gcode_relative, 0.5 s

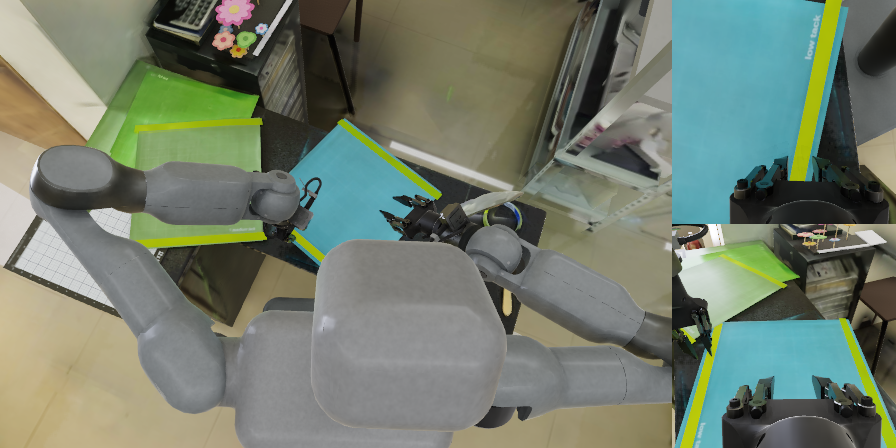R 381 -98 164, 51 56 -66, 75 -66 3, 45. L 342 120 43, 4 -12 -99, -88 46 -9, 29. Camera -7 21 1209, 31 0 -95, 4 -100 1

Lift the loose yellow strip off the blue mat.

T1 G91 G1 X-36.7 Y12.6 Z-48.4 A0.2 B0.2 C1.4 S45.4
T2 G91 G1 X-7.8 Y-9.0 Z-9.0 A5.4 B2.4 C-9.2 S28.6
